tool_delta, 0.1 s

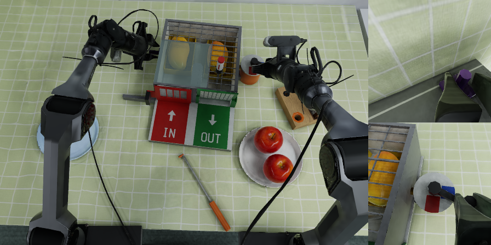R 256 744 492, -2 75 66, 100 1 3, 17. L -99 810 589, 50 80 32, 12 -43 89, 31. Camera 850, 0 92 38, 100 0 0

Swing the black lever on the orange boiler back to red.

R486479488500498499492 L507497476502500499501
